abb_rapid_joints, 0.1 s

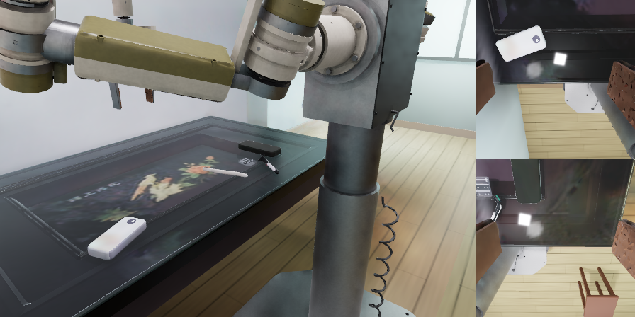R joints 23 37 -106 -71 -103 -124, 428 -371 341, 0 1 -100, 0 -100 -1, 84. L joints -24 36 -109 -110 103 -57, 411 366 339, 0 0 -100, -1 -100 0, 84. Camera -302 839 504, 59 -72 -36, -77 -63 -1
T_ROB_R: MoveAbsJ [22.6,37.2,-106.3,-71.5,-102.8,-124.5], vmax, fine, tool0;
T_ROB_R: g_MoveTo 84.0;
T_ROB_L: MoveAbsJ [-23.8,35.9,-109.4,-109.9,103.5,-57.1], vmax, fine, tool0;
T_ROB_L: g_MoveTo 84.0;

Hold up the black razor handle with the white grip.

T_ROB_R: MoveAbsJ [22.2,37.4,-106.3,-71.7,-102.5,-124.3], vmax, fine, tool0;
